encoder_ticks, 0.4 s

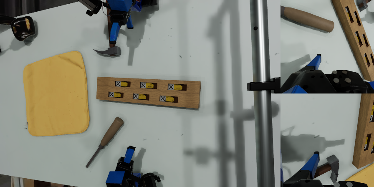R joints 17 -98 76 86 11, 24 -206 92, 9 42 -90, 6 90 43, 114. L joints -18 -110 85 77 -32, 19 181 59, 11 -61 -79, -45 -73 51, 114. Camera -273 -21 699, 38 2 -93, -92 -3 -38
2239,933,2917,3026,2171,114,1849,800,3012,2920,1679,114

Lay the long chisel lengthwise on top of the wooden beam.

2239,933,2917,3026,2171,114,1807,1025,2863,2887,1727,96
